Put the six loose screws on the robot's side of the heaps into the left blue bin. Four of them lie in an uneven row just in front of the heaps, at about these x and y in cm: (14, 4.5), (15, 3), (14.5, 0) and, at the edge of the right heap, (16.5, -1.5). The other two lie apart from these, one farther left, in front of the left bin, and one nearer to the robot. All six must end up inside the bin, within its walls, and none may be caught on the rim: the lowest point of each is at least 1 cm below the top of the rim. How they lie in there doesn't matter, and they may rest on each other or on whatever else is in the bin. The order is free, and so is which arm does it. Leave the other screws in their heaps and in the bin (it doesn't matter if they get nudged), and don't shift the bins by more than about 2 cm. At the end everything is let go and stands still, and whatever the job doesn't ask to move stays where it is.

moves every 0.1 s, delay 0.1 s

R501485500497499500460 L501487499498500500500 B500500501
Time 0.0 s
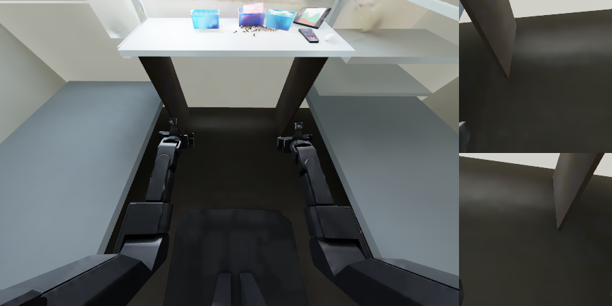C560 R575632348510554584599484499099e580606231 L438628351491552585599513502099e432607234

R500471500495497501460 L503472500497500499500
R503447504497496501460 L505451502498501498500
R508435507497496500461 L506440504498501498500
R507427508498496500477 L505431507500500498500
R505428506497495500493 L504430505500500498500
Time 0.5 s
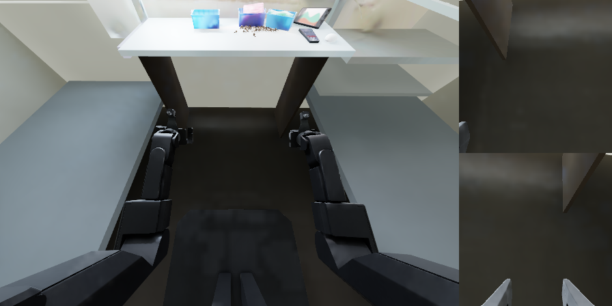C560 R575616345505569572599486507024e585604236 L440614349492565575599510501099e432606239

R503430504497495500500 L504433504499501498500
R504431504497496499500 L504434503499501498500
R502432502496495500500 L503434503498500499500
R501433501496495500500 L503435502498500499500
R502433500497496499500e604408538 L504435503499501498500
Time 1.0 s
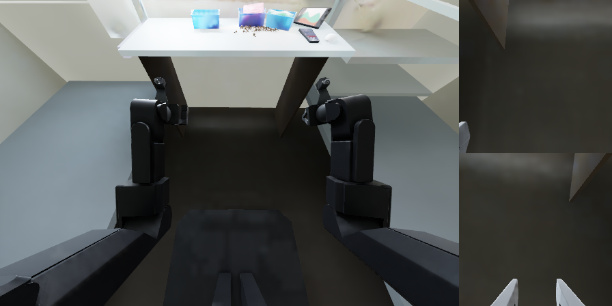C560 R575587345495579562599496514026e598589253 L443588347494575566600507501099e424594256

R502437496494493493500 L505438502498501498500
R501441490492492491500 L489443495493502511500e360328564
R493442490493492495500 L493443491490501506500e412332555
R486448486492492497500 L496442489489499504500e452350540
R489449485492494496500 L492438491491498506500e476374524
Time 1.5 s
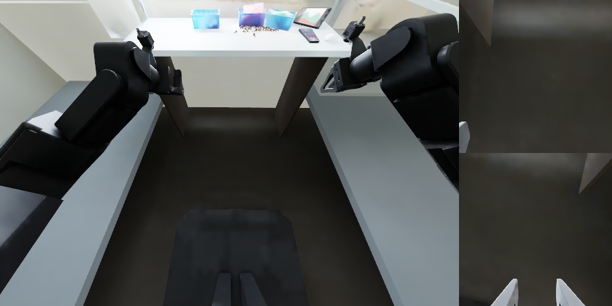C560 R572558341490587548597497525026e629542268 L448563347502583556600498499099e392549278

R487452483493495497500 L493440496496500505500
R483458480494495497500 L503452497496501501500
R480471478494495498500 L503464497495500500500
R480478479495496498500 L501462500497500500500
R485490484496497498500e494467502 L498474503
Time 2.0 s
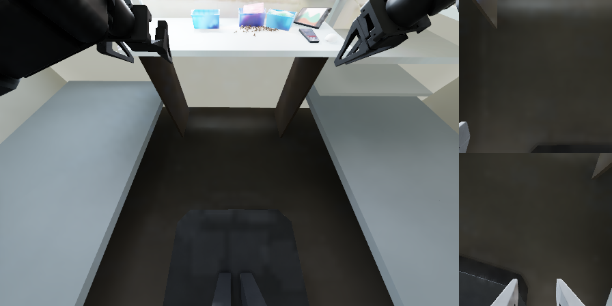C560 R564538332488592536595500531026e631511272 L448539345501587549600500499099e388511284

R489496490498497498500e495476502 L496486503
R490499493498497499500 L498494501499499500500e501480497
R490500493498497499500 L499495500e502477496
R489500493498497499500 L496486502501498502500
R490500493498497500500e495480500 L498491501
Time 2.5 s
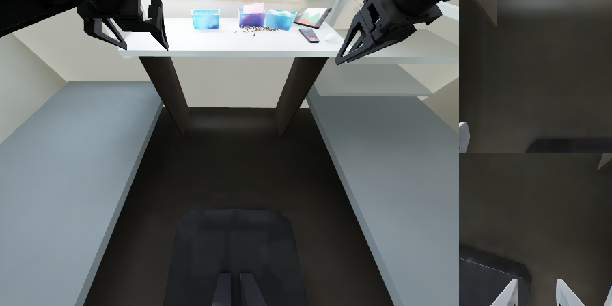C560 R561536329489593534595500532026e630503272 L448534345500588548600500499099e388502283

R493500495e496481499 L497497501
R500498498 L499498501e500493498
L499498501e500493498
R499502499 L498497501
R499502499 L498497501
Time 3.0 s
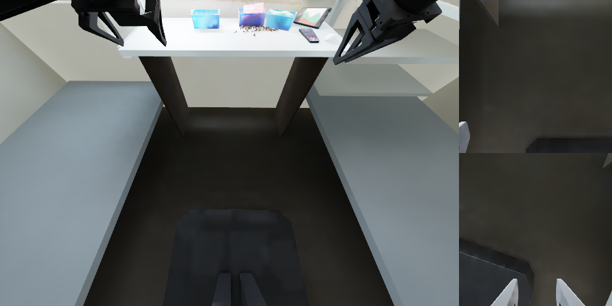C560 R559536328487594533594501534026e629499272 L448534345500588547600501500099e389499282

R499502499 L498498501
R499502499 L499498501
R499501499
hold
B505501500
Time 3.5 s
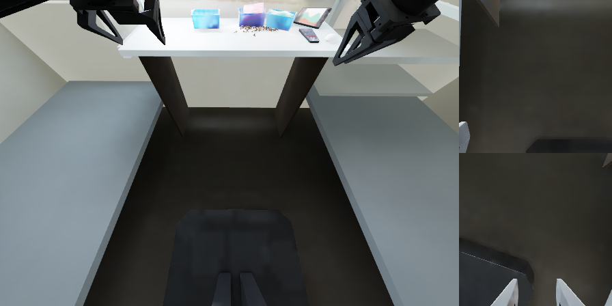C560 R559536328487594532594501534026e629499273 L448533345499588547600501500099e389499283

B510502500
B514504500
B518505500
B520506500
B520506500
B520506500
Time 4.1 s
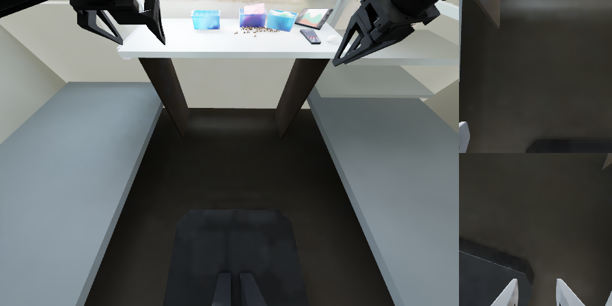C561 R564537327487594532594501535026e634500272 L452534345499588547600501501099e393500281

B520506500
B520506500
B520506500
B520506500
B520506500
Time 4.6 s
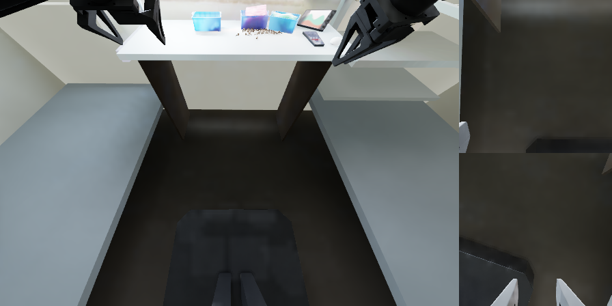C560 R561536330487594532594501534026e631498274 L450533347499588547600501500099e391498284

B520506500
B521505500
B521505500
B521505500
B520506500
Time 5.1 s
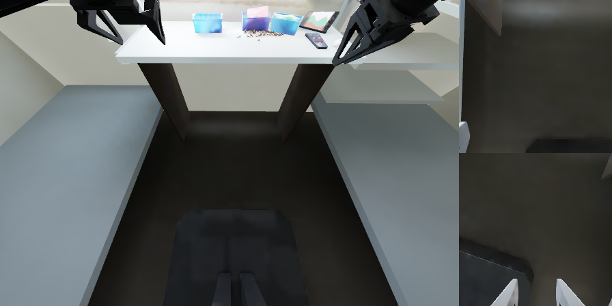C560 R559532331487594532593501536026e629494277 L447529348499588547600501502099e389494283

B520506500
B520506500
B520506500
B520506500
B520506500
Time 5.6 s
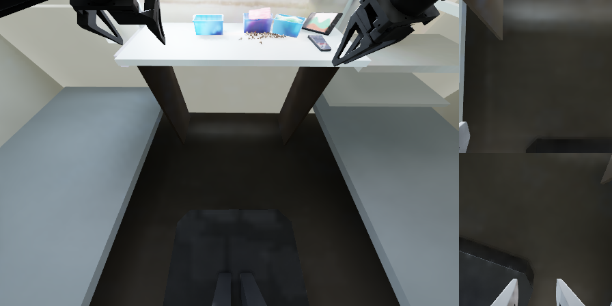C560 R560537329488594532594501534026e630499274 L449533348499588547600501500099e390499285

B520506500
B520506500
B520506500
B520506500
B520506500
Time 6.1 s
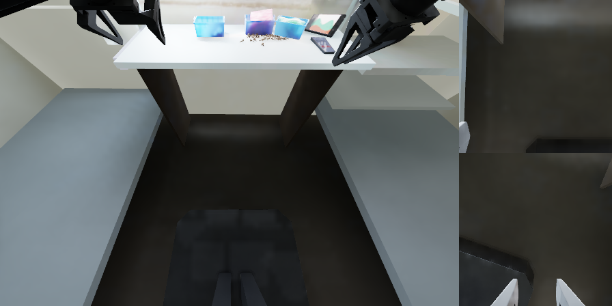C560 R560537330488594532594501534026e630499275 L449534349500588547600501500099e390499286

B520506500
B521506500
B521506500
B521506500
B520505500
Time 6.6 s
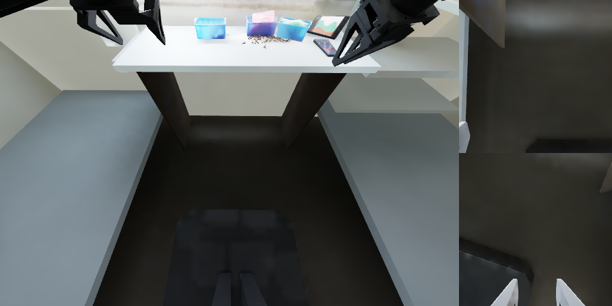C560 R562537326487594532594501534026e632499271 L451534344499588547600501500099e391499281

B520505500
B520505500
B520506500
B520506500
B520506500
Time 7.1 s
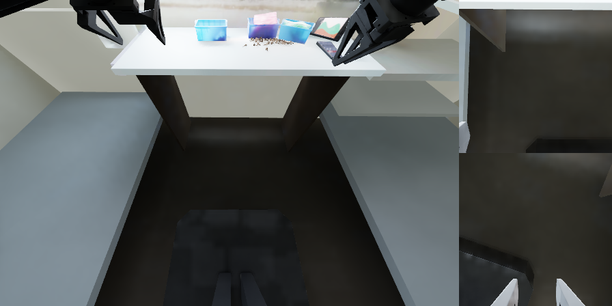C560 R559536330487594532594501535026e629499275 L448533348499588547600501501099e389499284

B520506500
B520506500
B520506500
B520506500
B520506500
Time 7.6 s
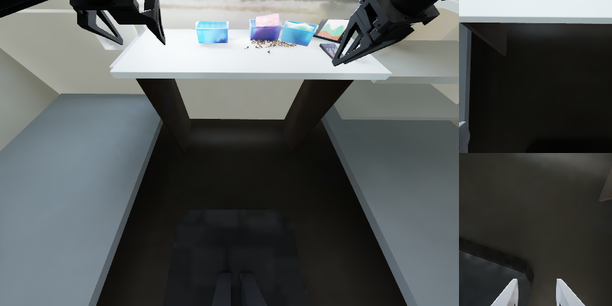C560 R560536330487594532594501535026e630498275 L449533348499588547600501500099e390499285

B520506500
B520506500
B521506500
B521506500
B521506500
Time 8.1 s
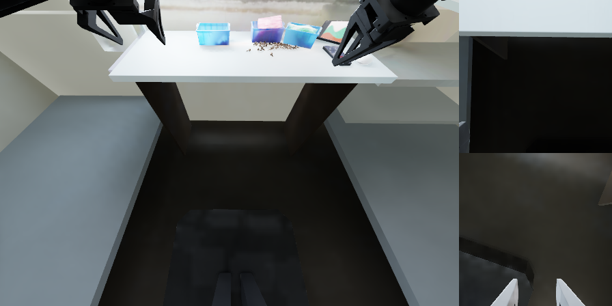C560 R558537331487594532594501535026e628499276 L447534349499588547600501501099e388499285

B520506500
B520506500
B520506500
B520505500
B520505500
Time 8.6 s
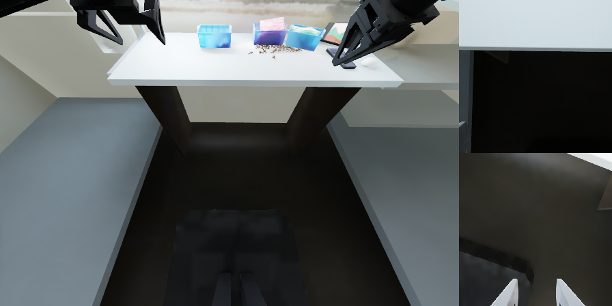C560 R556536326487594532594501535026e627498271 L445533344499588547600501501099e386498280

B520505500
B520506500
B520506500
B520506500
B520506500
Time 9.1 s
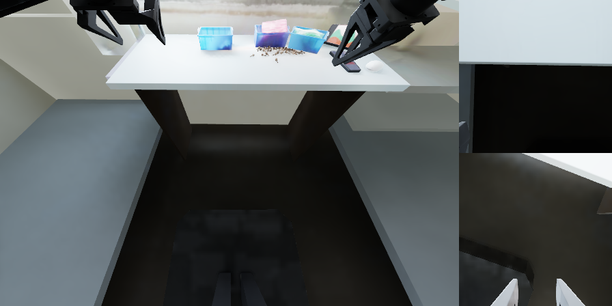C559 R561533329487594532594501534026e631496274 L450530347499588547600501500099e391496284

B520506500
B520506500
B520506500
B521506500
B521506500
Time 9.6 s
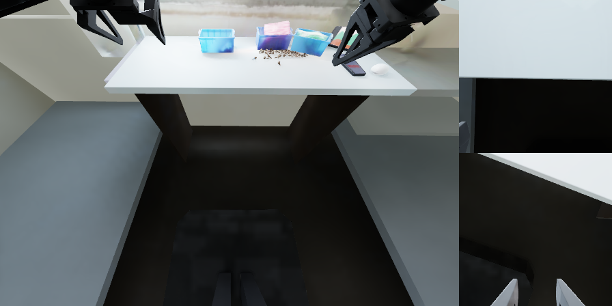C559 R561537330488594532594501533026e630499274 L450533349500588547600501499099e390499287

B521506500
B520506500
B520506500
B520506500
B520506500
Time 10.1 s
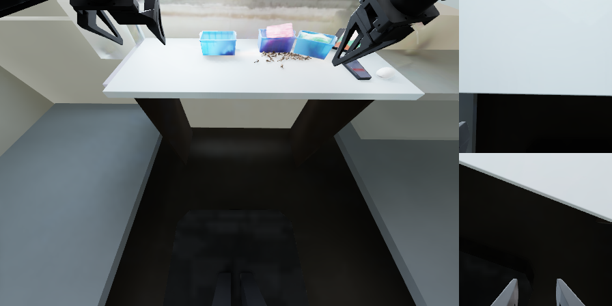C560 R560536329488594532595501532026e628498272 L449533350501588547600501498099e388498288

B520506500
B520505500
B520505500
B520505500
B520506500
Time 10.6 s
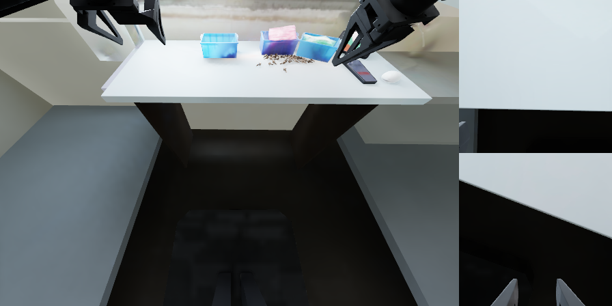C560 R563535326487594532594501535026e633497271 L451532343499588547600501501099e393498279

B520506500
B520506500
B520506500
B520506500
B520506500
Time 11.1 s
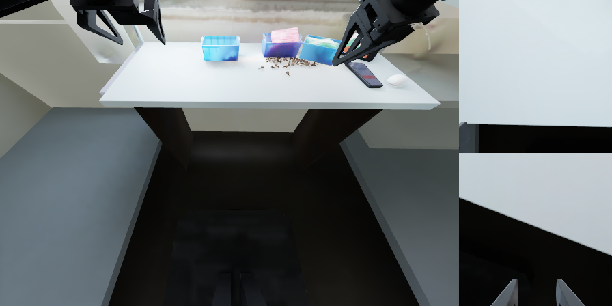C560 R560537328488594532594501534026e629500273 L448534346499588547600501500099e389500283

B521506500
B521506500
B521506500
B520506500
B520506500
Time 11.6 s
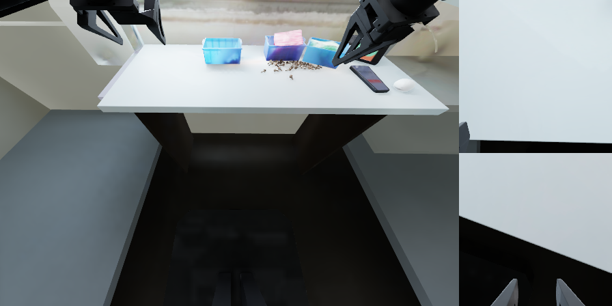C560 R560540331488594532594501534026e630502275 L449537349499588547600501500099e390502286

B520506500
B520506500
B520506500
B520506500
B520505500
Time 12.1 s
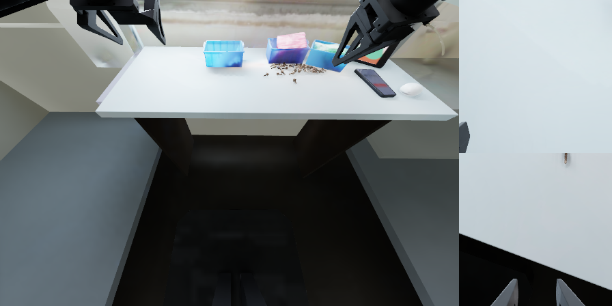C560 R563541330487594532594501535026e633504275 L451538347499588547600501501099e393504283

B520505500
B520505500
B520506500
B520506500
B520506500
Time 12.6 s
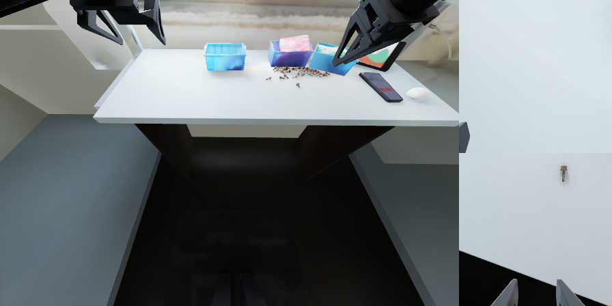C561 R562536330487594532594501535026e633498275 L451532347499588547600501501099e392498283

B521506500
B521506500
B521506500
B520506500
B520506500
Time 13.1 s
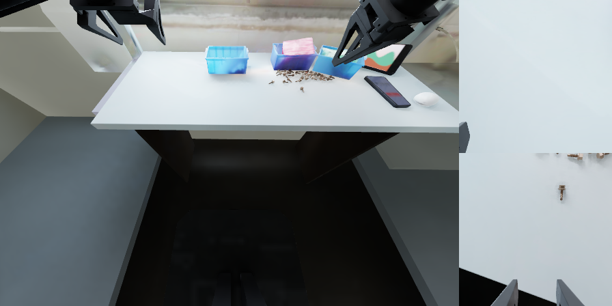C559 R560535330487594532594501535026e630497275 L449531347499588547600501500099e390497284

B520506500
B520506500
B520506500
B520506500
B520506500
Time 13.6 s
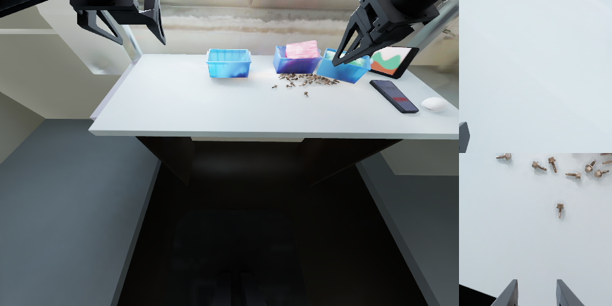C560 R560536330487594532594501535026e631499275 L449533348499588547600501501099e390499284

B520506500
B520506500
B520505500
B520505500
B520505500
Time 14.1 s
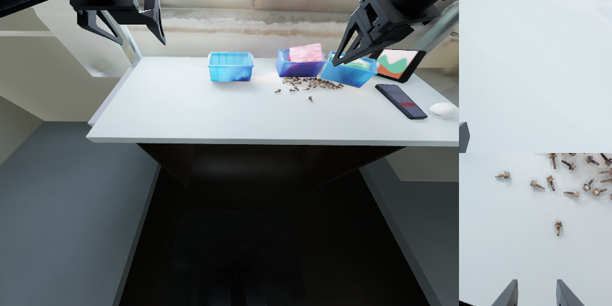C560 R564536331487594532594501535026e634499276 L453533348499588547600501501099e394499284

B520506500
B520506500
B521506500
B521506500
B516505500
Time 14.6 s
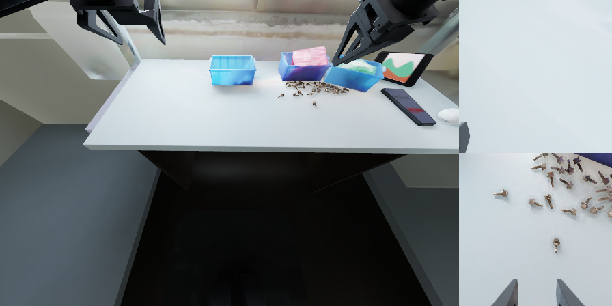C560 R557537329488594532594501534026e627499274 L446533347499588547600501500099e387499284

B511503500
B506502500
hold
hold
hold
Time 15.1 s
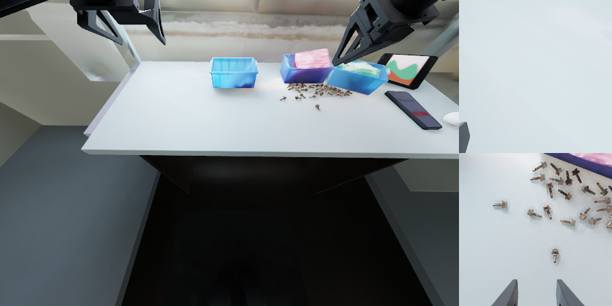C560 R559536328487594532594501535026e630499273 L448533345499588547600501501099e389498282

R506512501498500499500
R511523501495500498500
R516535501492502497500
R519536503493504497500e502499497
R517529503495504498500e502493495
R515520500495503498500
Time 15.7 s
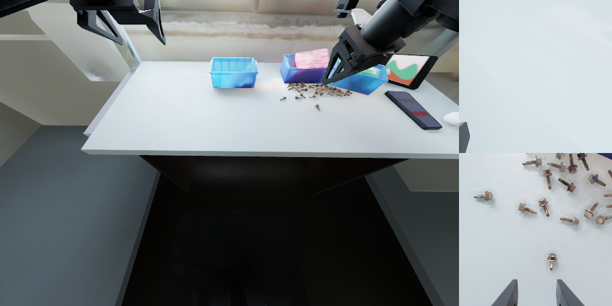C560 R562551328492597523593499536026e629500274 L448533345499588547600501501099e389498282

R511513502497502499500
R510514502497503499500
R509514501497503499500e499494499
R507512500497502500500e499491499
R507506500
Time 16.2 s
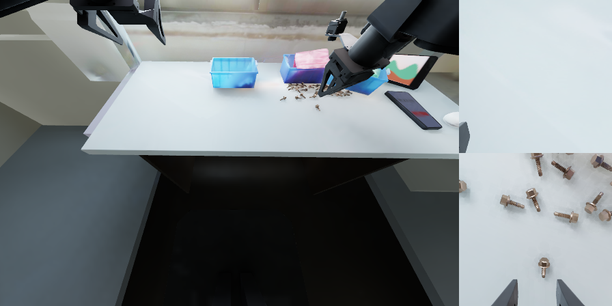C560 R565558328494598518593500536026e629499275 L448533345499588547600501501099e389498282

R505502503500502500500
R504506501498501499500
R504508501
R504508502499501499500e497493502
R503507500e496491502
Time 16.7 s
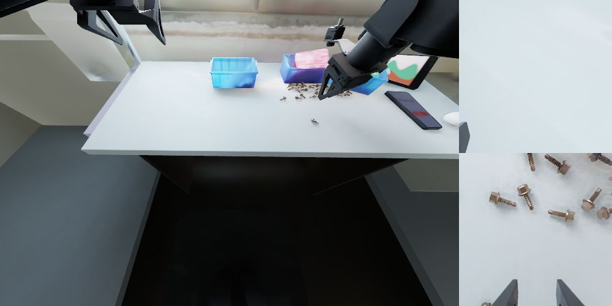C560 R565560329493598518594500535026e628497275 L448533345499588547600501501099e389498282

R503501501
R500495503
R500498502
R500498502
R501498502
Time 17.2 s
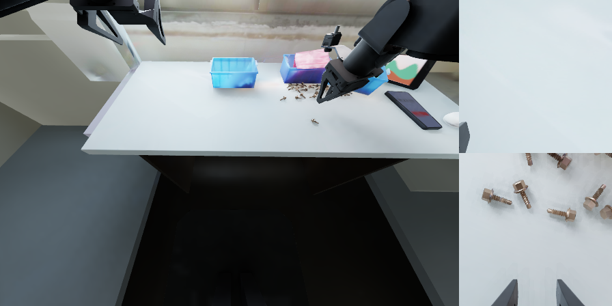C560 R566561329495598517594499535026e628496275 L448533345499588547600501501099e389498282

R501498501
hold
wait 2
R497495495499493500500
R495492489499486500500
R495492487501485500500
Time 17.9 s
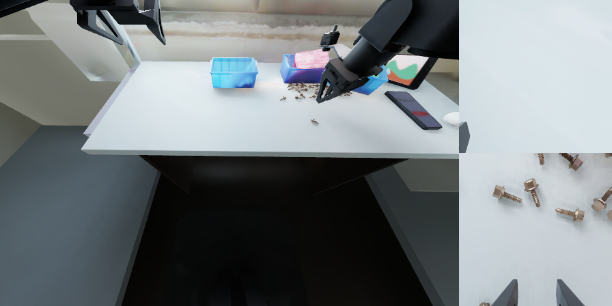C560 R564559327493599515589500545026e628495275 L448533345499588547600501501099e389498282

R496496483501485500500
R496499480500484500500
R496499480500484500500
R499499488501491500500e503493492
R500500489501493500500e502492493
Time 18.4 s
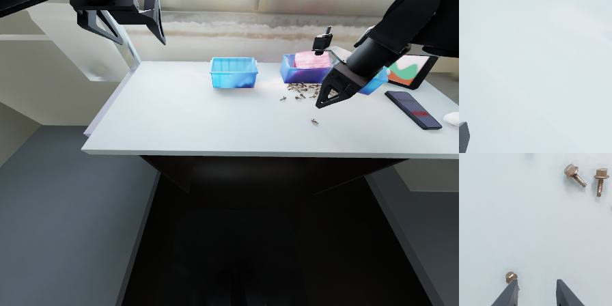C560 R560558321489598513575500566026e629494272 L448533345499588547600501501099e389498282

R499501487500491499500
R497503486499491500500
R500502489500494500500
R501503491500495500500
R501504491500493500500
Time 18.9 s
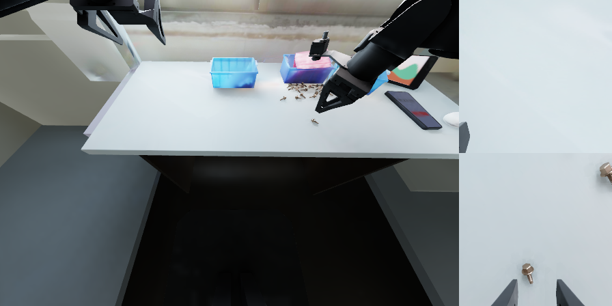C560 R558558316487599511565500576026e629492271 L448533345499588547600501501099e389498282

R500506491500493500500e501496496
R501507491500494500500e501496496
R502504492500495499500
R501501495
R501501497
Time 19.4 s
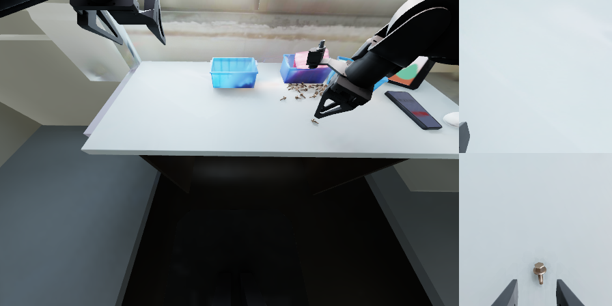C560 R558560314486599510558500582026e629492270 L448533345499588547600501501099e389498282

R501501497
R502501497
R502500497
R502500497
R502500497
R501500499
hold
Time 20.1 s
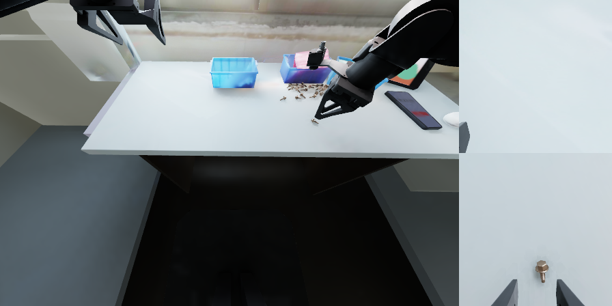C560 R558560313486599510557500582026e630492270 L448533345499588547600501501099e389498282

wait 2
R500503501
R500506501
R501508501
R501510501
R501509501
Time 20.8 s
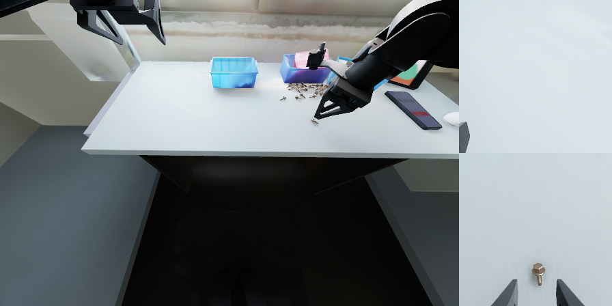C560 R558561314486598511557498582026e630492270 L448533345499588547600501501099e389498282

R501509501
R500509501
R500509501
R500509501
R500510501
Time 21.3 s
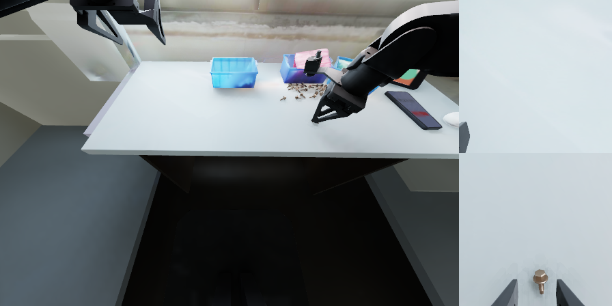C560 R558564314486598511556499583026e630493271 L448533345499588547600501501099e389498282

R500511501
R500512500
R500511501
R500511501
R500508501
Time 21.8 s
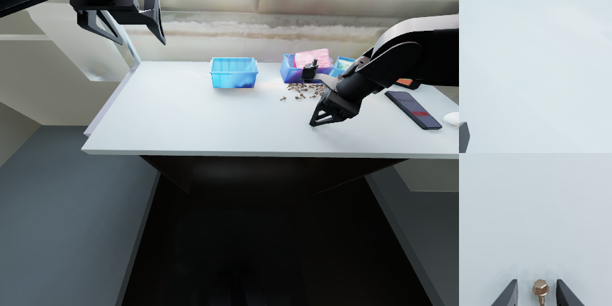C560 R558567314486598511556499583026e630494272 L448533345499588547600501501099e389498282

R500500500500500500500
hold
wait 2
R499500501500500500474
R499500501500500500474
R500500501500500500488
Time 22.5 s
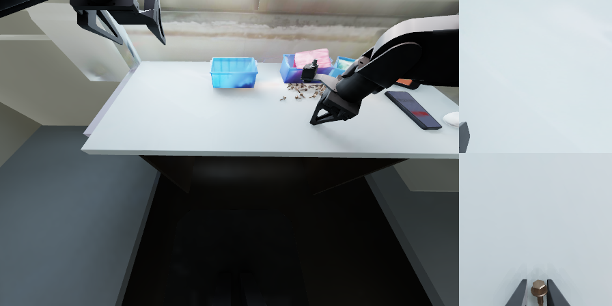C560 R558567314486598511556499583008e630494272 L448533345499588547600501501099e389498282

R500500501500500500493
R499500500500500500493
R499500500500500500493
R497485502
R496470504
R485457514501498501493
R476450525504497501493
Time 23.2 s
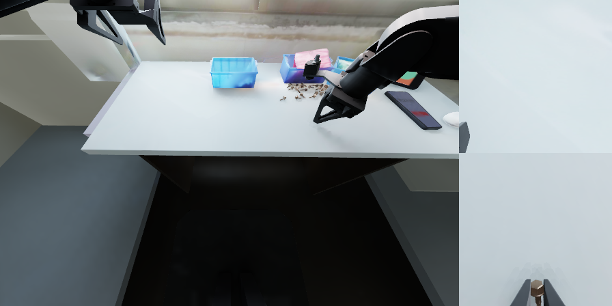C560 R557560314486599508556501583008e627492273 L448533345499588547600501501099e389498282

R469457531504494501493
R467463532503493501493
R469472533501495500493
R469476531502495501493
R474480526502496501493
